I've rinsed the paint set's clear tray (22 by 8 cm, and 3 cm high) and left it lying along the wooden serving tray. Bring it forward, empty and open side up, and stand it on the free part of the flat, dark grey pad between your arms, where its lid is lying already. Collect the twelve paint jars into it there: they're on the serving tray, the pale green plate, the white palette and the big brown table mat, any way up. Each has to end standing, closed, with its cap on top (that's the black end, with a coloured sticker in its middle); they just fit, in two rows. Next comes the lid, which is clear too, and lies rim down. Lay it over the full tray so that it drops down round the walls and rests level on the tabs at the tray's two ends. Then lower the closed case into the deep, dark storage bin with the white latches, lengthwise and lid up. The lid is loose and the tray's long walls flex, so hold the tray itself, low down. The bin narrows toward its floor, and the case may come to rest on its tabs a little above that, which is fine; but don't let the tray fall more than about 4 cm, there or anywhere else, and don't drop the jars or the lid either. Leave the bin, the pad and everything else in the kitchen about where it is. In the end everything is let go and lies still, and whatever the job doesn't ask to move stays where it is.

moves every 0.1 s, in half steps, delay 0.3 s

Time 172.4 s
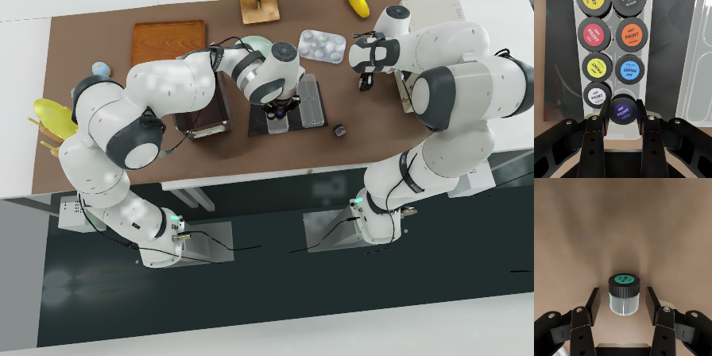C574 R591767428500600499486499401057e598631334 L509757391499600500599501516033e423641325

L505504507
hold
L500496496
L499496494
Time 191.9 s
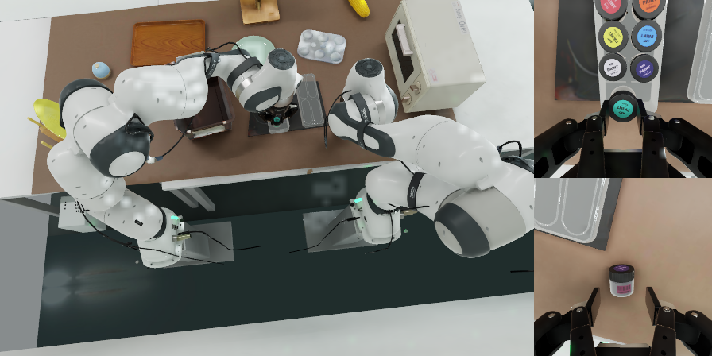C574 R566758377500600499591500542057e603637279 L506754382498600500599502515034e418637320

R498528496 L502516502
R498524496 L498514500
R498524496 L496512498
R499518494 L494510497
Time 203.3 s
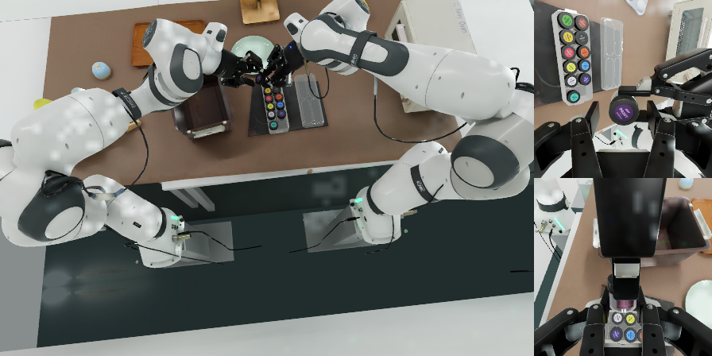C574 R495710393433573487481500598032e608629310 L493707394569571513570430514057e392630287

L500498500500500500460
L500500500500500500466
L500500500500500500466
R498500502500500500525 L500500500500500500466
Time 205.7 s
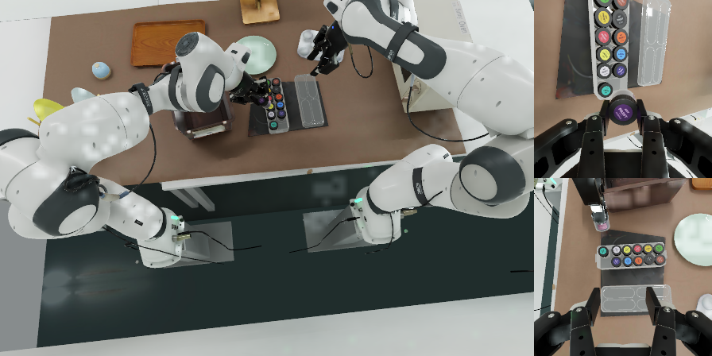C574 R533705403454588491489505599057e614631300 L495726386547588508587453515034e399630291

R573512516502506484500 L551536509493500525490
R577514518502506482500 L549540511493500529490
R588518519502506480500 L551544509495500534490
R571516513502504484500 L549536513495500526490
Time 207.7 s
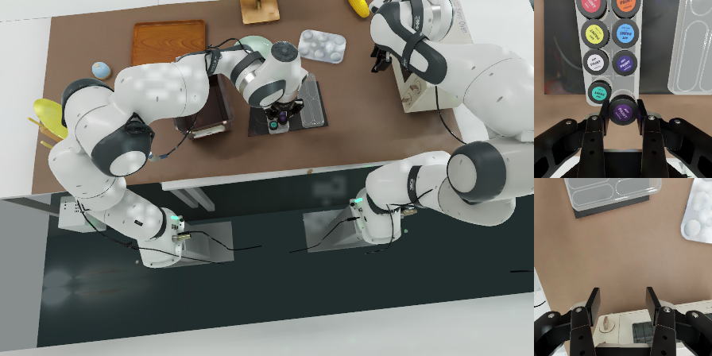C574 R586717414495600499507501600057e609631297 L512750382502600497599498515034e419638321

R520522518 L510510517504498504490
R520522518501500494500 L510510517504498504490
R518520518 L510508515
R512518517 L509508511
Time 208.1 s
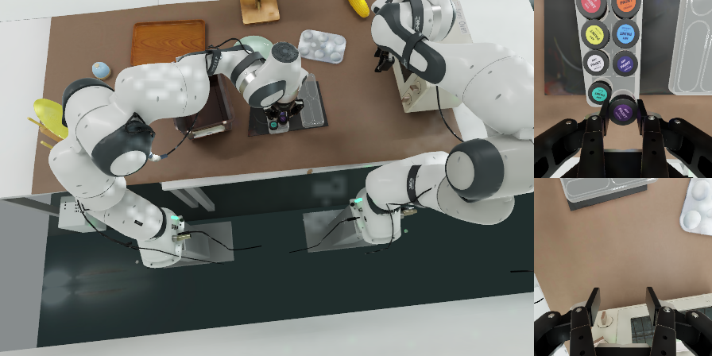C574 R589718415497600499508501600057e609631298 L512750382502600498599499515034e419638321

R509518515 L505504507
R505516515
R505516515 L498498502
R505516515 L496496500
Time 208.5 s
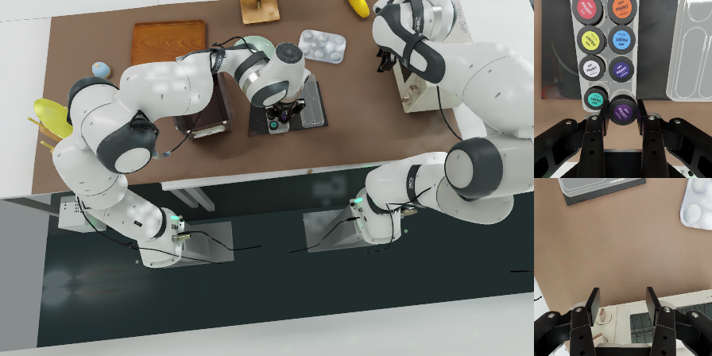C574 R591719416499600499508501600057e609631298 L513752384500600499599500515034e420639323

R505516515 L496496498
R503514512 L496496498
R501510508 L496496498
R500504504 L496496498
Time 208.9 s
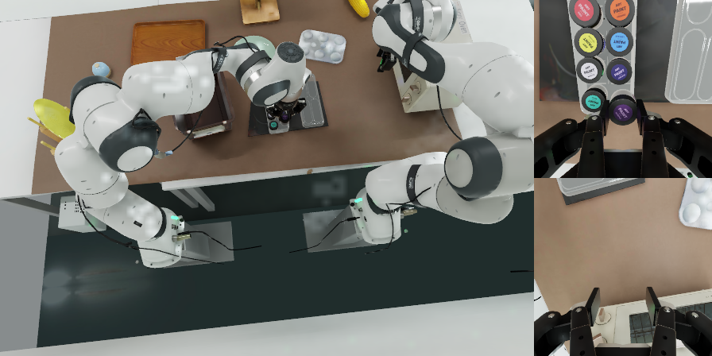C574 R592720417499600500509500600057e608631299 L513752384500600499599500516034e421640324

L496496498
R500494500 L496496498
R500492500 L494496497
R500494500 L496496498
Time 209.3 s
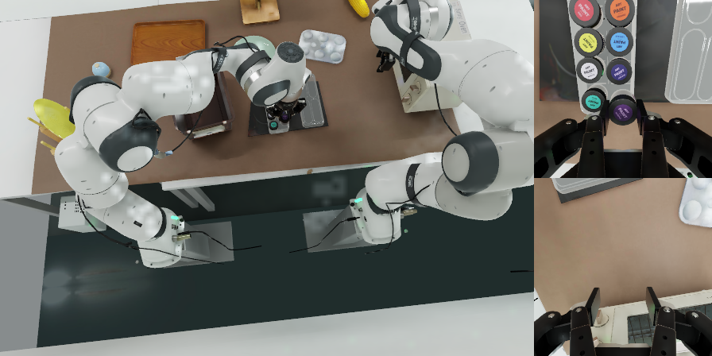C574 R592722418500600499509501600057e607630301 L513752384500600499599500516034e421640324

R500494500 L496498498
R498494498 L496500498
R498496498 L496502498
R498496496 L496502498
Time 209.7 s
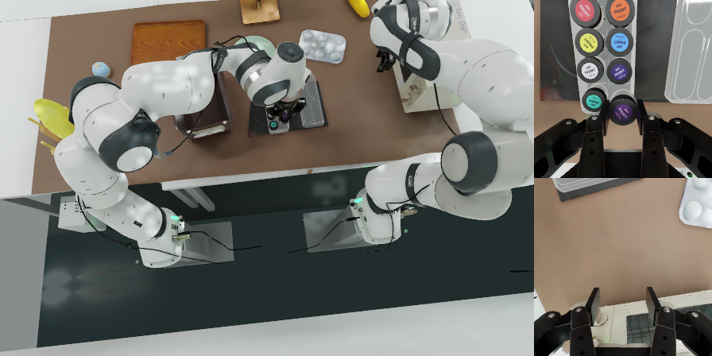C574 R592722418500600499508501600057e607630301 L513752384500600499599500516034e421640323

R498498496 L496502498
R498498496 L496502498
R498498496
R498498496
R498498496
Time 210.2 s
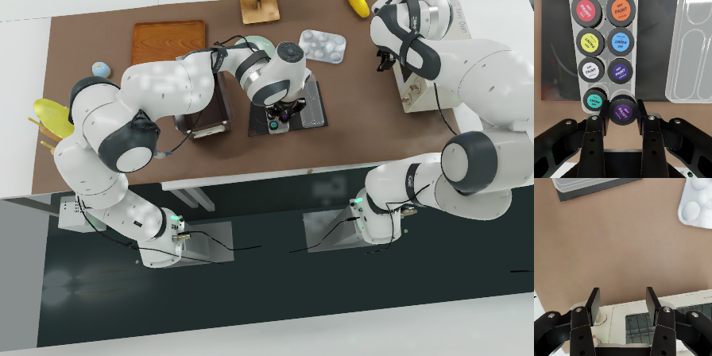C574 R592721418500600500508500600057e607630301 L513751384500600499599500515034e421639323

R498498496
R498498496
R498498496
R498498496 L502504502
R498498496 L502508504
L502514504
L504520504
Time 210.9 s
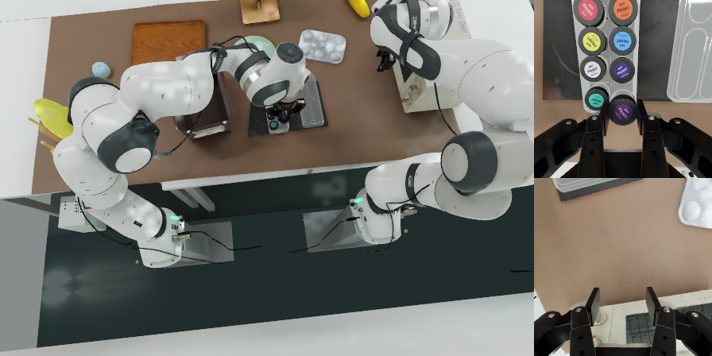C574 R592721418500600499508501600057e607630301 L513751384499600499599501515034e421639323

L506526503
L506528503
L508524505
L507526507
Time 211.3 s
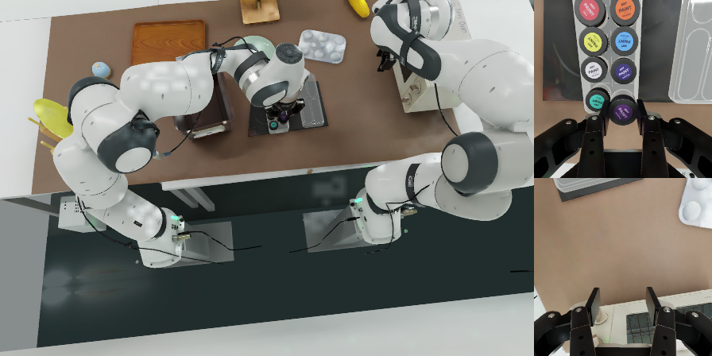C574 R592721418500600499508501600057e607630301 L512752384500600499599501516034e420639323

L509528509
L509528509
L511528509
L509528509
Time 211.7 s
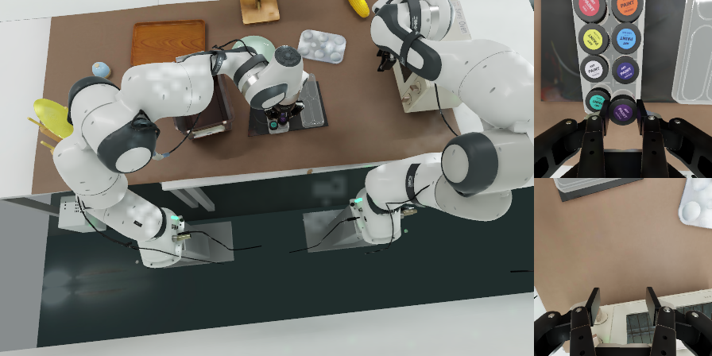C574 R592721418500600499508500600057e607630301 L512754383500600499599500515034e420639323

L509522509
L509518509
L511514509
L511514509
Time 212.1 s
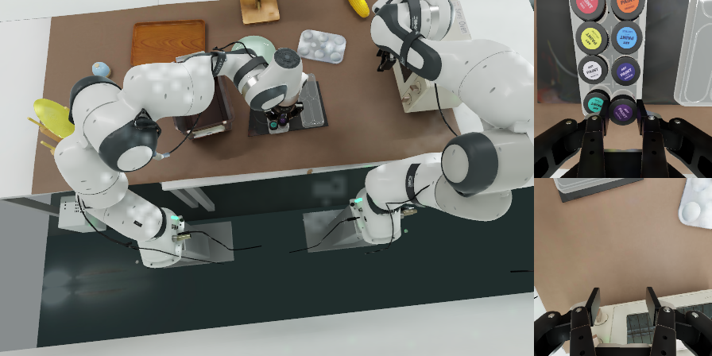C574 R592721418500600499508501600057e607630301 L512756383500600499599500515034e421640324

L511514509
L509512509
L509508507
L510504505
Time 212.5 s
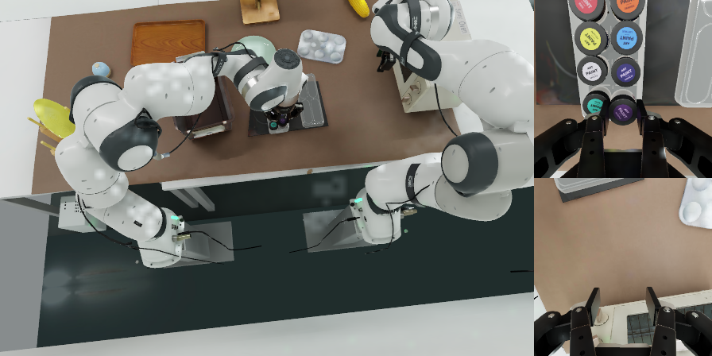C574 R592721418500600499508501600057e607630301 L511757383500600499599500515034e421640324

L508498505
L506498503
L504498500
hold
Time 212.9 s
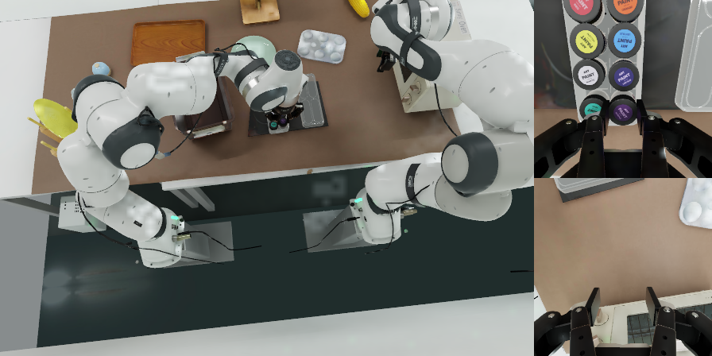C574 R592721417500600499508501600057e607630301 L512759384500600499599500515034e422641325

hold
L498498496
L498498496
L498498498
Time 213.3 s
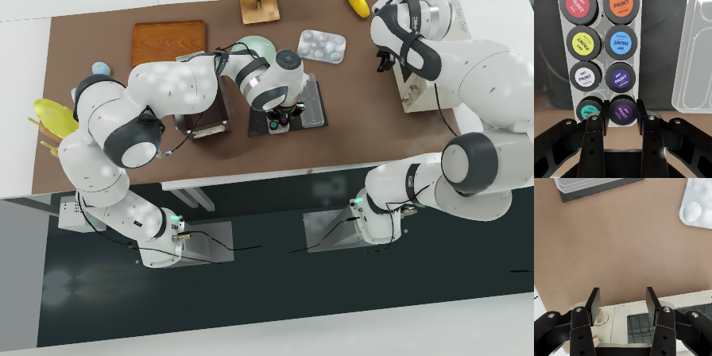C574 R592721417500600499508501600057e607630300 L513759385500600499599500515034e422641326

hold
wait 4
L498498500500500500514
L498498498500500500512
L498498498500500500512
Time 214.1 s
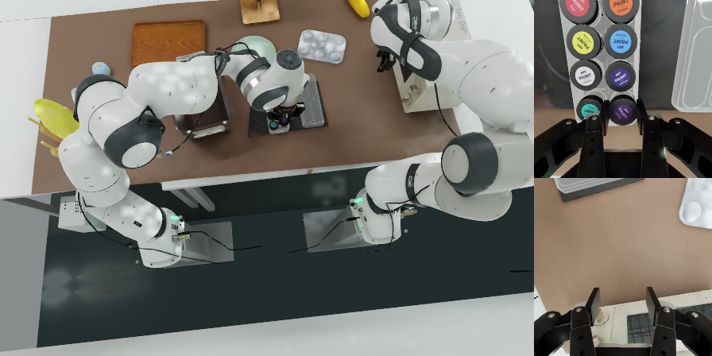C574 R592721417500600499508501600057e607630300 L513759384500600499599500515034e422641326

L498498498500500500506
L500490500
L500480500
L513462509
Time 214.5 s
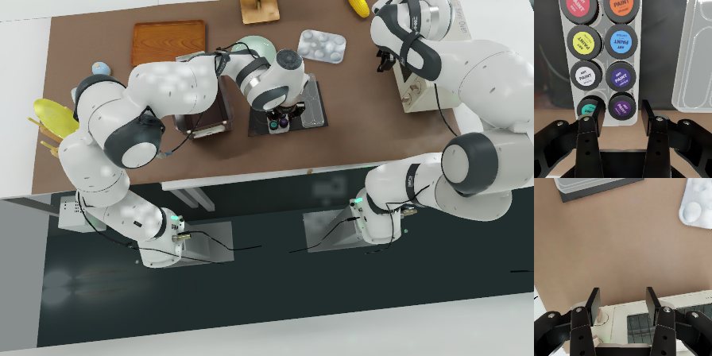C574 R592721418500600499508501600057e607630300 L513759384500600499599500515046e422641326

L524448519
L543448533500502500540
L560456546500502500540
L562474547500502500540
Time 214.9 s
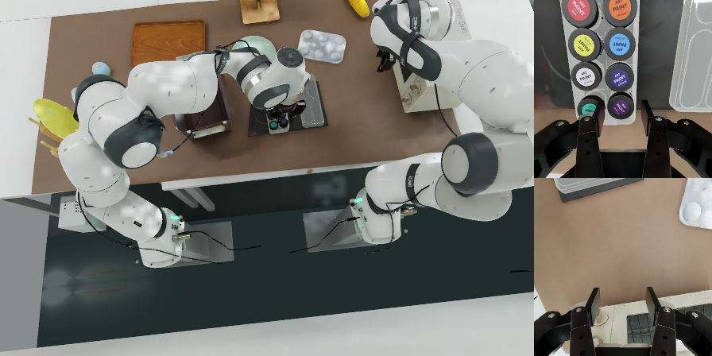C574 R592721418500600499508501600057e607630300 L513757385500600499599500516045e422641326

L571506556498502500529
L576530560498502500517
L582544565498502500505
L580558565
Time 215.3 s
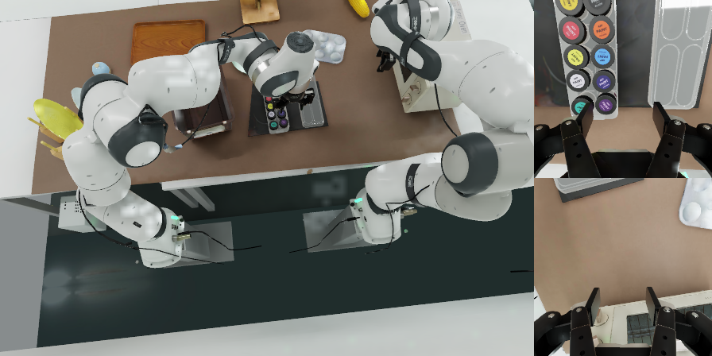C574 R592721418500600499508501600057e607630300 L520747391500600501599500515076e425643328

L574562558
L563558551
L550546539
L539538532
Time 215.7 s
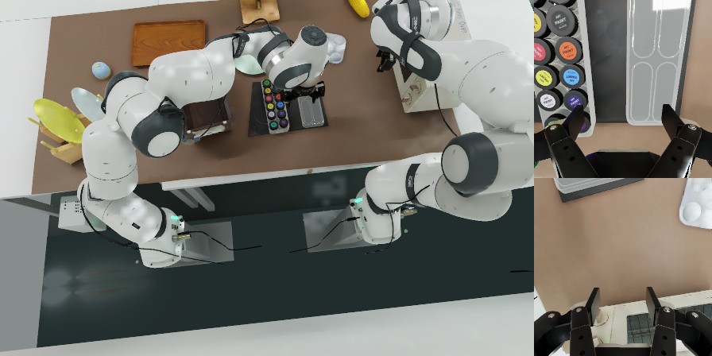C574 R592721418500600499508501600057e607630300 L529752398499600500599501514087e432652336

L530532525
L522528520
L518524518
L514522516
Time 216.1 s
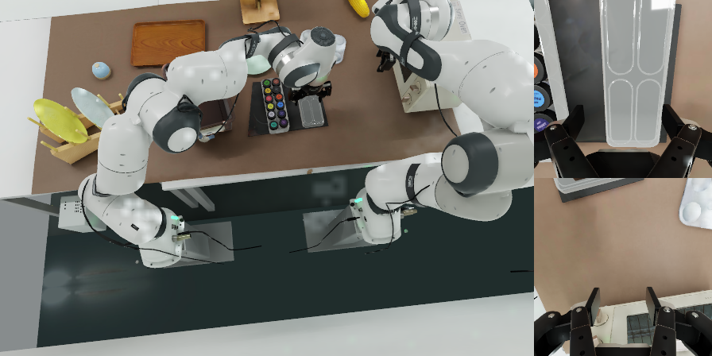C574 R592721418500600499508501600057e607630300 L535759403499600499599501514087e438660341

L515522514
L513522511
L511524511
L509520509
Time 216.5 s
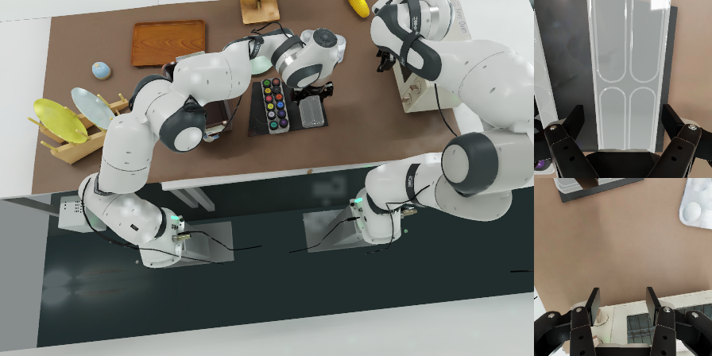C574 R592721418500600499508501600057e607630300 L537763405499600499599501514087e440664342

L509514509
L509508509
L509504509
L507504509
